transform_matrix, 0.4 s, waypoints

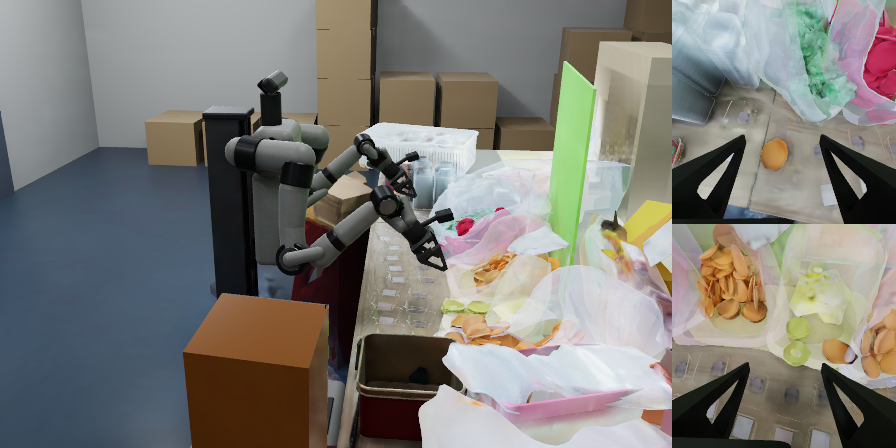R 518 -220 141, 67 7 -74, 11 -99 1, 90. L 445 403 140, 69 12 -71, 17 -99 0, 89. Base. Camera 403 -1853 833, -9 93 -34, 99 10 0
right matrix: 0.736 0.110 0.668 0.518 0.088 -0.994 0.066 -0.220 0.671 0.010 -0.741 0.141; gripper: 0.090
left matrix: 0.703 0.171 0.690 0.445 0.120 -0.985 0.121 0.403 0.701 -0.002 -0.713 0.140; gripper: 0.089
base: 0.000 0.000 0.000

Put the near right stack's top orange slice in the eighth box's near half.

right matrix: 0.742 -0.072 0.667 0.528 -0.035 -0.997 -0.068 -0.250 0.670 0.027 -0.742 0.127; gripper: 0.089
left matrix: 0.704 0.170 0.689 0.445 0.121 -0.985 0.120 0.403 0.700 -0.001 -0.715 0.140
